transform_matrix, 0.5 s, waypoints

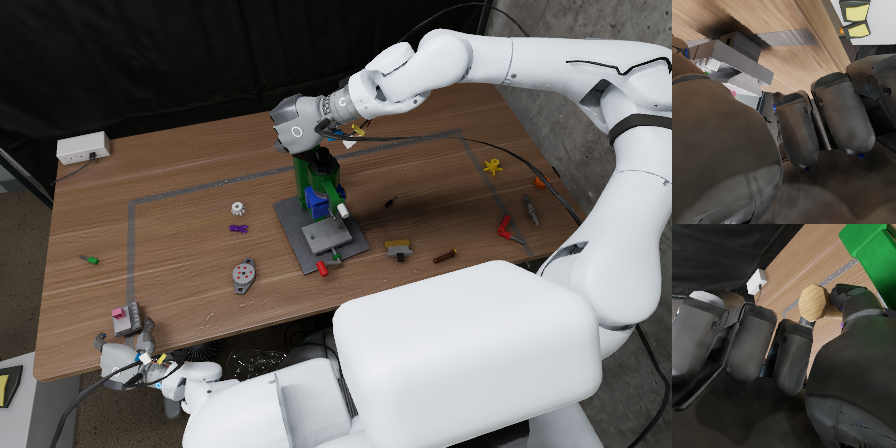R 528 34 382, 82 -3 -57, -4 -100 0, 16, tips -59 -151 230, -57 -176 231, -30 -144 134, -9 -147 131, 10 -154 122. L 353 500 32, 67 7 -74, -11 99 0, 86, tips -73 120 224, -75 224 224, -30 153 127, -9 155 124, 10 161 115. Camera -82 119 993, 52 -14 -84, -27 -96 0
right matrix: 0.574 -0.036 0.818 0.528 -0.017 -0.999 -0.032 0.034 0.819 0.005 -0.574 0.382; gripper: 0.016; thumb: -0.059 -0.151 0.230; index: -0.057 -0.176 0.231; middle: -0.030 -0.144 0.134; ring: -0.009 -0.147 0.131; little: 0.010 -0.154 0.122
left matrix: -0.739 -0.108 0.665 0.353 -0.079 0.994 0.074 0.500 -0.669 0.002 -0.743 0.032; gripper: 0.086; thumb: -0.073 0.120 0.224; index: -0.075 0.224 0.224; middle: -0.030 0.153 0.127; ring: -0.009 0.155 0.124; little: 0.010 0.161 0.115

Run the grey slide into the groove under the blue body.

right matrix: 0.573 -0.037 0.818 0.528 -0.018 -0.999 -0.032 0.034 0.819 0.003 -0.574 0.381; gripper: 0.005; thumb: -0.059 -0.150 0.230
left matrix: -0.736 -0.111 0.667 0.363 -0.081 0.994 0.076 0.502 -0.672 0.001 -0.741 0.023; gripper: 0.085; thumb: -0.073 0.119 0.224
